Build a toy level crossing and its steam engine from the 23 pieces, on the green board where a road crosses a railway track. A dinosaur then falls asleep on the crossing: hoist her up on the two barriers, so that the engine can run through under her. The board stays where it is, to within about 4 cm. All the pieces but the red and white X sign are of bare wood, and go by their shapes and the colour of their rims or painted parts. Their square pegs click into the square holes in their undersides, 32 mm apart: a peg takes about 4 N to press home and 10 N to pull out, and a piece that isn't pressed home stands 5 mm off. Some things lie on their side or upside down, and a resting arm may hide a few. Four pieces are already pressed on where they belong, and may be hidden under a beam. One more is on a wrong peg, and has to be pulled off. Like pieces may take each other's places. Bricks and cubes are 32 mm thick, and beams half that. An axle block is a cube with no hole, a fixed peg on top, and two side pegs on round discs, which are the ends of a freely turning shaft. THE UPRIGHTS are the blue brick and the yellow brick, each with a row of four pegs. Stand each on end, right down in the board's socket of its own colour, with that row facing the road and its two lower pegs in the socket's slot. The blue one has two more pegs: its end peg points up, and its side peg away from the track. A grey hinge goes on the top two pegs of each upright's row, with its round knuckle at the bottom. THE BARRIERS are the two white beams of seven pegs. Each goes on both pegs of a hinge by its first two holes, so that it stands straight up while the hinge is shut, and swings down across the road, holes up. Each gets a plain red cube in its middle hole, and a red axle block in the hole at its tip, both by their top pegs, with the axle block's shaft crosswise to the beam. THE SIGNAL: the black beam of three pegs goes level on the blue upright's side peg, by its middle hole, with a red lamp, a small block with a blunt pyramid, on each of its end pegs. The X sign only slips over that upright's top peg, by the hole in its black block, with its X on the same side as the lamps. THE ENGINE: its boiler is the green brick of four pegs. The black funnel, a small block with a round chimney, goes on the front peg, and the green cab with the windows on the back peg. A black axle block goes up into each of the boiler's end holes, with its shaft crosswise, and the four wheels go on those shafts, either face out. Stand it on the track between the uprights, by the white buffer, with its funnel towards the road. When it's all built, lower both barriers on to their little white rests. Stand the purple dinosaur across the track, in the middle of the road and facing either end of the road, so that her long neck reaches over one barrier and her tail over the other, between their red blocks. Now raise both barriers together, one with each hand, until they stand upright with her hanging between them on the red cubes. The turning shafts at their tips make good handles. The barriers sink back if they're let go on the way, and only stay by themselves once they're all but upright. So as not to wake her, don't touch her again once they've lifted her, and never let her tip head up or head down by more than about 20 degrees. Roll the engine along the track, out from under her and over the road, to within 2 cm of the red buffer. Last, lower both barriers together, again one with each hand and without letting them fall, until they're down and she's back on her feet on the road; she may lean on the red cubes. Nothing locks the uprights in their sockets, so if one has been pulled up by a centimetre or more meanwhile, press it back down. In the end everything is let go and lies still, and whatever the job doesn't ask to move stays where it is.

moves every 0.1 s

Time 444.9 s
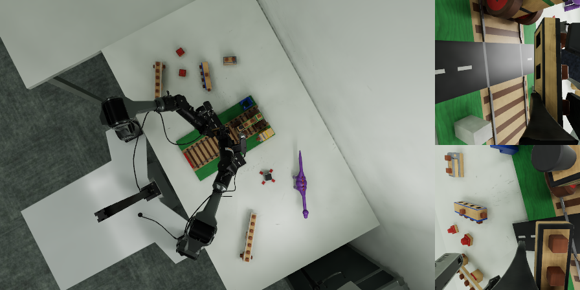C588 R506809277493573568517568428055 L493809273563560451527424441027

R499504505
R500504505
R500504504
R500502503
hold
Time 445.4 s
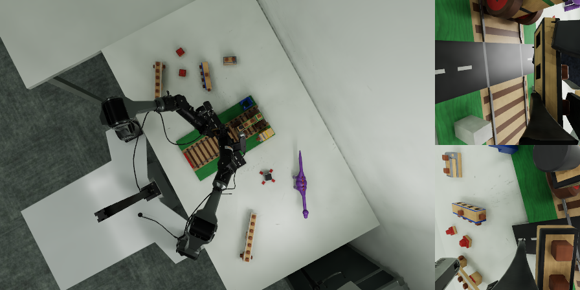C588 R506811279493574567517567428055 L493809273563560451527424441027

hold
hold
R500500500499501500460
R500500500499501500460
R500500500500500500460
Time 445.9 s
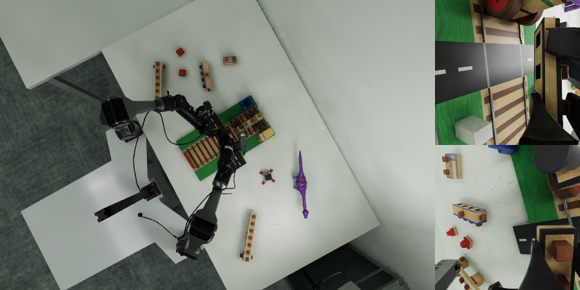C588 R506811279494574567515567428031 L493809273563560451527424441027

R500499500500500500470
R500499500500500499470
R500500500500500500470
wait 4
L500500500500501501516
L500500499500501501516
L500500500500500500514
